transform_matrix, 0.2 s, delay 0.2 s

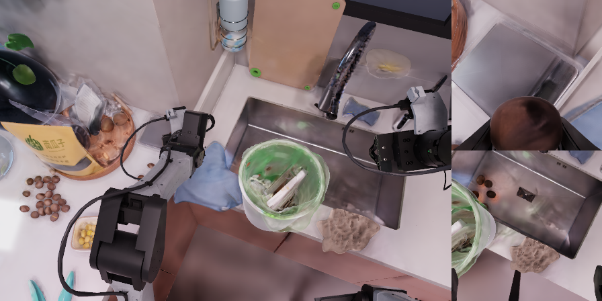R 283 -295 315, 45 -1 -89, 2 -100 2, 98. L 494 174 73, 64 32 -70, 26 -95 -20, 43. Camera 54 56 842, 45 -3 -89, -10 -99 -2
right matrix: 0.890 0.019 0.455 0.283 0.028 -1.000 -0.011 -0.295 0.454 0.023 -0.891 0.315; gripper: 0.098
left matrix: 0.726 0.258 0.637 0.494 0.057 -0.946 0.318 0.174 0.685 -0.195 -0.702 0.073; gripper: 0.043

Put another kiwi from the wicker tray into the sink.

right matrix: 0.890 0.019 0.455 0.283 0.027 -1.000 -0.011 -0.295 0.455 0.022 -0.890 0.315
left matrix: 0.671 -0.155 0.725 0.504 -0.218 -0.976 -0.008 0.101 0.709 -0.153 -0.688 0.064; gripper: 0.040
